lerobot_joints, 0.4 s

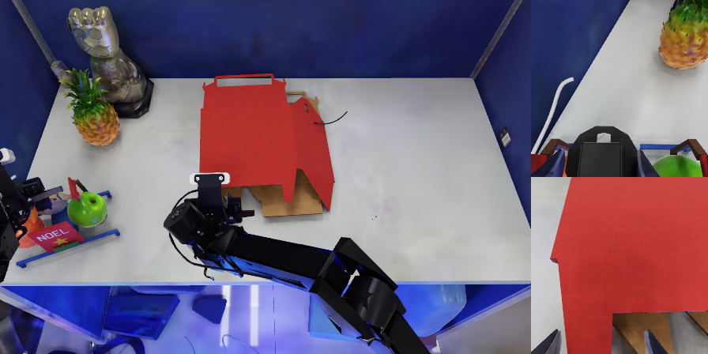R joints 54 131 94 -5 46 34, 435 75 64, 86 -2 -50, -2 -100 0, 49. L joints 17 80 57 -10 -1 -1, 410 432 182, 77 25 -58, 30 -95 0, 43. Camera 4 -4 846, 52 -4 -85, -7 -100 0
{"right_j1.pos": 53.9, "right_j2.pos": 130.9, "right_j3.pos": 93.7, "right_j4.pos": -5.4, "right_j5.pos": 45.6, "right_j6.pos": 34.3, "right_grip.pos": 55, "left_j1.pos": 16.9, "left_j2.pos": 80.1, "left_j3.pos": 57.3, "left_j4.pos": -10.3, "left_j5.pos": -0.7, "left_j6.pos": -0.5, "left_grip.pos": 49}

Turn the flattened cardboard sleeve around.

{"right_j1.pos": 58.1, "right_j2.pos": 121.2, "right_j3.pos": 86.6, "right_j4.pos": -10.9, "right_j5.pos": 47.6, "right_j6.pos": 39.6, "right_grip.pos": 57, "left_j1.pos": 16.7, "left_j2.pos": 73.4, "left_j3.pos": 63.3, "left_j4.pos": -24.3, "left_j5.pos": -0.9, "left_j6.pos": -0.8, "left_grip.pos": 49}
